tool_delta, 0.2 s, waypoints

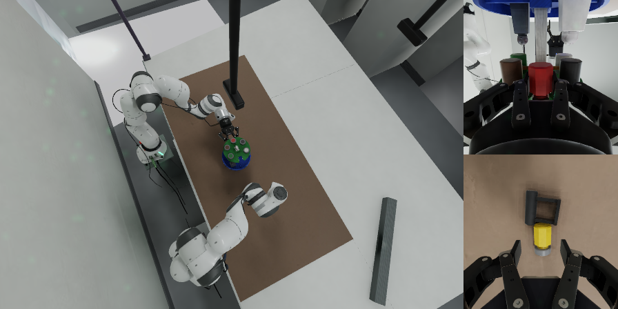R 223 1362 123, -3 100 -4, 91 4 42, 60. L 10 1242 477, 36 2 -93, 93 0 36, 35. Camera 1453, 0 95 31, 100 0 0

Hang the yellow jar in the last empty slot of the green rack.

R492503506500503498499 L500500500500500500466
